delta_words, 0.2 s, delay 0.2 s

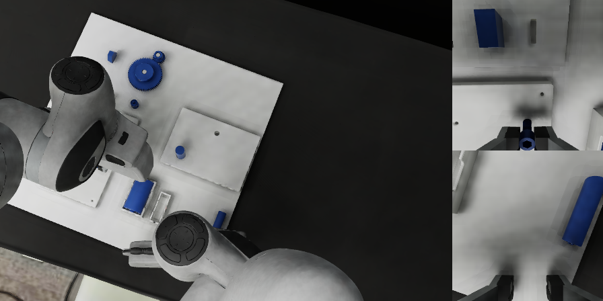R -56 1092 53, 0 100 -4, 100 0 -2, 27. L -223 1071 217, -9 97 -23, 93 0 -38, 11. Camera 1109, 0 98 22, 100 0 0

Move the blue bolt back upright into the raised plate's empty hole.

R left 2 down 6 away 3 cw 1 open 1 L right 46 up 64 away 13 tipnear 2 tipright 2 close 11
